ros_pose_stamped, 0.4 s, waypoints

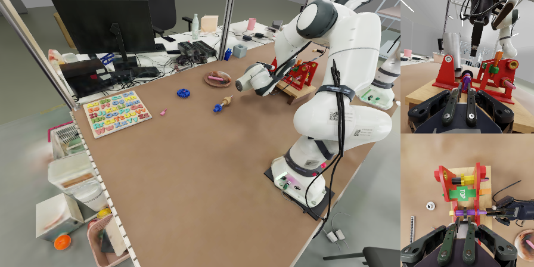R 445 -93 220, -7 -2 -100, 14 99 -3, 25. L 462 5 120, -10 -99 -1, -97 10 23, 18. Camera 4 1086 669, 47 -45 -76, -62 -78 7
right_pose: {position: {x: 0.4454, y: -0.0933, z: 0.2197}, orientation: {x: -0.069, y: -0.997, z: 0.014, w: 0.034}}
right_gripper: {position: 0.0252}
left_pose: {position: {x: 0.4617, y: 0.0045, z: 0.1201}, orientation: {x: 0.534, y: -0.470, z: 0.407, w: 0.573}}
left_gripper: {position: 0.0182}

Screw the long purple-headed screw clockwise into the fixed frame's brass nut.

right_pose: {position: {x: 0.4453, y: -0.0932, z: 0.2198}, orientation: {x: -0.068, y: -0.997, z: 0.014, w: 0.033}}
right_gripper: {position: 0.0246}
left_pose: {position: {x: 0.4592, y: 0.0077, z: 0.1225}, orientation: {x: 0.687, y: -0.170, z: 0.093, w: 0.700}}
left_gripper: {position: 0.0187}
